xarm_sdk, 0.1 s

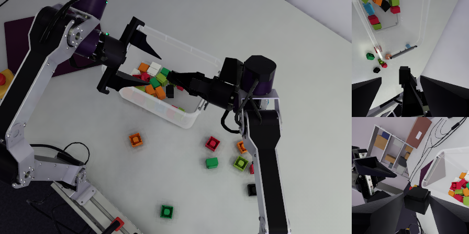R 334 201 293, -15 94 -31, 52 -19 -83, 38. L 296 256 320, 47 -54 -70, 86 10 51, 58. Camera 61 -23 970, 27 24 -93, 66 -75 0
right.set_servo_cartesian([334.0, 201.4, 293.2, -110.2, -27.5, 18.7])
right.set_gripper_position(368)
left.set_servo_cartesian([295.7, 256.3, 319.5, 143.9, 30.5, 76.1])
left.set_gripper_position(564)

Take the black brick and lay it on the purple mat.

right.set_gripper_position(0)
left.set_servo_cartesian([298.8, 252.6, 321.9, 143.7, 31.4, 75.1])
left.set_gripper_position(563)
